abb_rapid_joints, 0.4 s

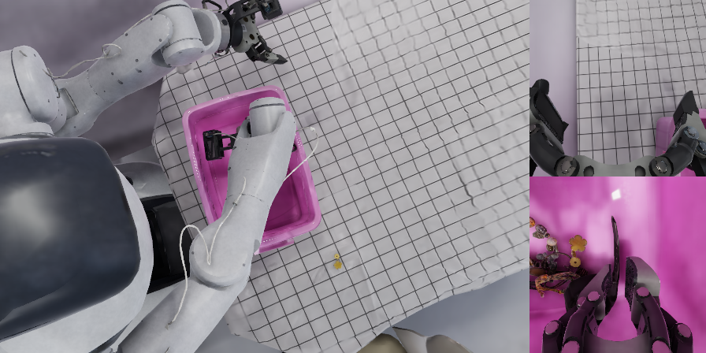R joints -16 -117 -28 -27 -124 -53 -43, 339 170 42, -18 13 -98, 15 98 10, 14. L joints 89 -83 -103 -124 76 -4 -64, 458 335 245, 81 4 -59, 5 -100 0, 121. Camera 294 -64 1237, 5 11 -99, 96 -29 2
T_ROB_R: MoveAbsJ [-16.2,-117.0,-28.2,-26.6,-123.8,-52.9,-43.3], vmax, fine, tool0;
T_ROB_R: g_MoveTo 14.4;
T_ROB_L: MoveAbsJ [88.8,-82.5,-102.8,-124.1,76.3,-4.2,-63.8], vmax, fine, tool0;
T_ROB_L: g_MoveTo 120.6;

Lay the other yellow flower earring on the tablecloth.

T_ROB_R: MoveAbsJ [-17.2,-117.4,-26.2,-26.1,-125.9,-53.6,-43.6], vmax, fine, tool0;
T_ROB_R: g_MoveTo 18.0;
